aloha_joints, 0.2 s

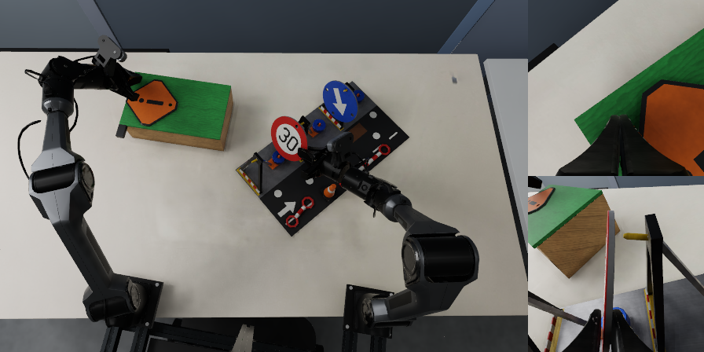R joints 8 103 -39 -65 -44 60, 386 -115 115, 55 74 -38, 59 -67 -44, 5. L joints 23 137 -121 -39 63 72, 573 341 130, 49 -45 -75, -68 -73 0, 0. Camera 43 -14 970, 30 0 -95, 4 -100 1
[0.396, 2.398, -2.117, -0.678, 1.103, 1.257, 0.00, 0.147, 1.804, -0.687, -1.142, -0.762, 1.042, 0.05]

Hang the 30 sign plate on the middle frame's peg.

[0.394, 2.397, -2.082, -0.692, 1.071, 1.282, 0.00, 0.149, 1.802, -0.687, -1.137, -0.761, 1.042, 0.00]
